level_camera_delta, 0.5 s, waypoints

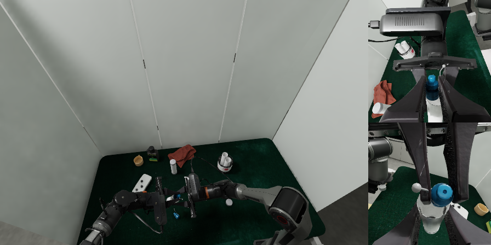R -64 750 273, -97 24 -9, -16 -31 94, 31. L -51 696 264, 82 48 31, 16 33 -93, 17. Camera 975, -2 71 70, 100 3 0

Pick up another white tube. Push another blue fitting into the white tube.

R500500500499501499469 L499508500498500500517
